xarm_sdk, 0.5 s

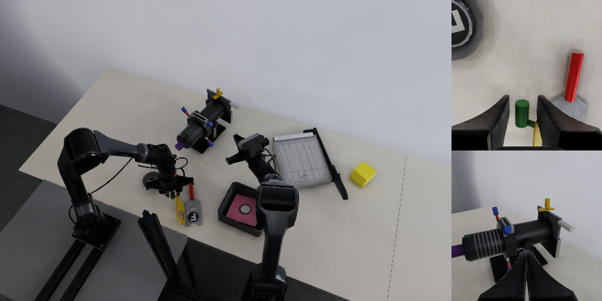R 418 -53 194, 61 78 -14, 79 -61 1, 0. L 206 113 50, 1 -1 -100, 47 -88 1, 29. Camera -275 -278 1154, 54 21 -82, 36 -93 0
right.set_servo_cartesian([417.6, -52.9, 194.4, 174.7, -81.9, 57.7])
right.set_gripper_position(0)
left.set_servo_cartesian([206.0, 112.9, 50.3, 179.3, -0.4, 27.8])
left.set_gripper_position(245)

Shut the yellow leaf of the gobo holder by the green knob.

right.set_servo_cartesian([417.7, -53.1, 194.4, 174.8, -81.8, 57.5])
left.set_servo_cartesian([206.0, 114.7, 49.7, 179.4, -0.3, 27.7])
left.set_gripper_position(220)
